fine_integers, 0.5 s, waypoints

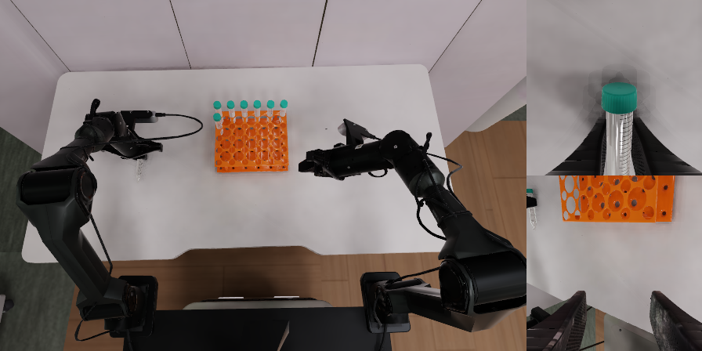R 285 -131 182, 11 63 -77, -1 -77 -64, 45. L 392 333 13, 4 -1 -100, -2 -100 0, 16. Camera 34 -9 921, 30 -1 -95, -2 -100 1
28510,-13131,18236,-24467,678,-1319,4507,39201,33327,1268,31362,-278,653,1598

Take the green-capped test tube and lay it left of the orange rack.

28506,-13131,18232,-24469,683,-1303,4638,39201,33327,1269,31362,-278,653,4168
